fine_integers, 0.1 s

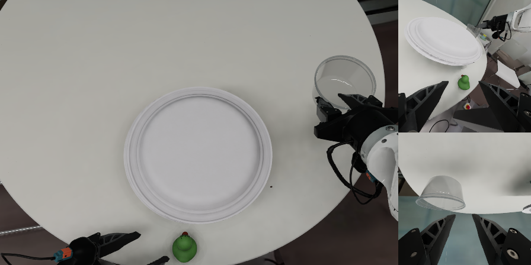R 402 -317 104, 81 -8 -58, 9 100 0, 31. L 251 79 97, 24 -77 -60, -75 -53 39, 60. Camera 168 20 750, 35 -12 -93, -31 -95 0
40217,-31726,10378,985,21823,-534,3119,25084,7912,9680,21493,-8676,7330,5988

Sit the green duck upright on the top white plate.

40226,-31712,10381,971,21823,-538,3124,24407,7345,8351,20977,-10602,8044,5974
